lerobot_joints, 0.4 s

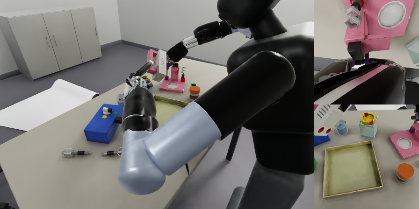R joints -108 -63 104 -70 61 -20 -23, 485 -217 99, 48 11 -87, -21 98 1, 7, tips 1 37 138, -7 62 129, -10 40 76, -28 43 76, -45 48 72. L joints -48 57 -32 -109 103 24 8, 364 96 231, 17 -96 20, 65 -5 -76, 21, tips -20 23 138, -11 62 126, 0 49 79, 16 48 69, 34 54 70. Camera -32 591 496, 49 -67 -56, -81 -59 0
{"right_j1.pos": -108.4, "right_j2.pos": -62.9, "right_j3.pos": 104.0, "right_j4.pos": -70.5, "right_j5.pos": 61.1, "right_j6.pos": -19.6, "right_j7.pos": -23.2, "right_grip.pos": 7, "right_thumb_x.pos": 1.4, "right_thumb_y.pos": 36.6, "right_thumb_z.pos": 138.3, "right_index_x.pos": -7.3, "right_index_y.pos": 62.4, "right_index_z.pos": 128.7, "right_middle_x.pos": -10.3, "right_middle_y.pos": 40.2, "right_middle_z.pos": 75.7, "right_ring_x.pos": -28.0, "right_ring_y.pos": 43.4, "right_ring_z.pos": 75.9, "right_little_x.pos": -45.3, "right_little_y.pos": 47.7, "right_little_z.pos": 72.2, "left_j1.pos": -48.4, "left_j2.pos": 56.9, "left_j3.pos": -31.8, "left_j4.pos": -109.0, "left_j5.pos": 102.5, "left_j6.pos": 24.3, "left_j7.pos": 8.1, "left_grip.pos": 23, "left_thumb_x.pos": -20.5, "left_thumb_y.pos": 23.2, "left_thumb_z.pos": 138.4, "left_index_x.pos": -10.6, "left_index_y.pos": 61.5, "left_index_z.pos": 125.6, "left_middle_x.pos": 0.4, "left_middle_y.pos": 49.0, "left_middle_z.pos": 79.2, "left_ring_x.pos": 16.2, "left_ring_y.pos": 48.0, "left_ring_z.pos": 68.9, "left_little_x.pos": 34.3, "left_little_y.pos": 54.5, "left_little_z.pos": 69.6}

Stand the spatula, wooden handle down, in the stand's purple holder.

{"right_j1.pos": -108.4, "right_j2.pos": -62.8, "right_j3.pos": 104.1, "right_j4.pos": -70.4, "right_j5.pos": 61.1, "right_j6.pos": -19.7, "right_j7.pos": -23.2, "right_grip.pos": 25, "right_thumb_x.pos": 1.0, "right_thumb_y.pos": 29.9, "right_thumb_z.pos": 141.2, "right_index_x.pos": -7.8, "right_index_y.pos": 66.5, "right_index_z.pos": 130.8, "right_middle_x.pos": -10.3, "right_middle_y.pos": 40.2, "right_middle_z.pos": 75.7, "right_ring_x.pos": -27.9, "right_ring_y.pos": 43.4, "right_ring_z.pos": 75.8, "right_little_x.pos": -45.3, "right_little_y.pos": 47.7, "right_little_z.pos": 72.2, "left_j1.pos": -48.4, "left_j2.pos": 56.9, "left_j3.pos": -31.8, "left_j4.pos": -109.0, "left_j5.pos": 102.5, "left_j6.pos": 24.3, "left_j7.pos": 8.1, "left_grip.pos": 0, "left_thumb_x.pos": -20.6, "left_thumb_y.pos": 22.8, "left_thumb_z.pos": 138.6, "left_index_x.pos": -10.6, "left_index_y.pos": 61.2, "left_index_z.pos": 125.4, "left_middle_x.pos": 0.3, "left_middle_y.pos": 49.0, "left_middle_z.pos": 79.2, "left_ring_x.pos": 16.2, "left_ring_y.pos": 48.0, "left_ring_z.pos": 68.9, "left_little_x.pos": 34.3, "left_little_y.pos": 54.5, "left_little_z.pos": 69.6}
